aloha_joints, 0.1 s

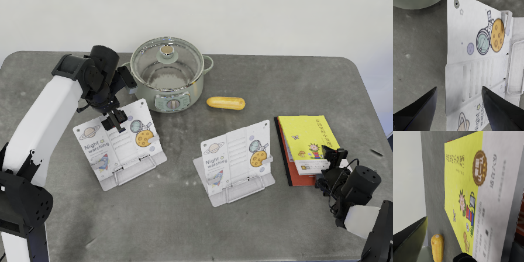R joints -26 96 30 40 -26 78, 395 -411 71, 90 3 -43, -43 -1 -90, 64. L joints -15 118 121 -75 -4 43, 449 197 182, 26 -1 -96, -81 -54 -22, 48. Camera -8 5 847, 53 -5 -85, 0 -100 5
[-0.262, 2.064, 2.104, -1.316, -0.069, 0.754, 0.54, -0.453, 1.674, 0.522, 0.694, -0.448, 1.358, 0.73]

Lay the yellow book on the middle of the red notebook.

[-0.250, 2.064, 2.049, -1.248, -0.065, 0.768, 0.54, -0.414, 1.655, 0.663, 0.324, -0.368, 1.313, 1.00]
